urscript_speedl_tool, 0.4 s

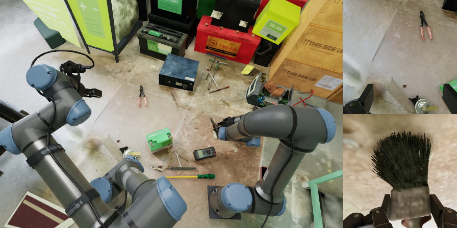R 341 1095 572, -51 83 23, -56 -12 -82, 53. L -350 662 493, 1 89 45, 100 -2 1, 88. Camera 1166, 2 85 52, 100 -3 0

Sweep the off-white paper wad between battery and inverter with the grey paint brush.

speedl(in_tool([-0.049, 0.003, 0.033, 0.00, 0.00, 0.00]), a=5) # right
rq_move(216) # right
speedl(in_tool([0.000, 0.000, 0.000, 0.00, 0.00, 0.00]), a=5) # left
rq_move(0) # left
